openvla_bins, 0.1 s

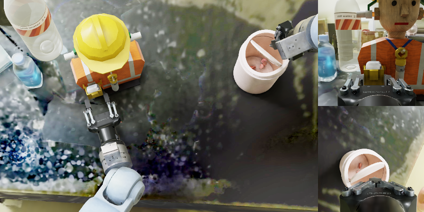R 293 -158 1126, -17 -4 99, -40 -91 -11, 0. L -182 -39 1227, -32 -83 46, 94 -31 10, 43. Camera 1231, 0 -31 -95

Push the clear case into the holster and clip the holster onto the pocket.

128 128 128 128 128 128 0 128 128 128 128 128 128 138
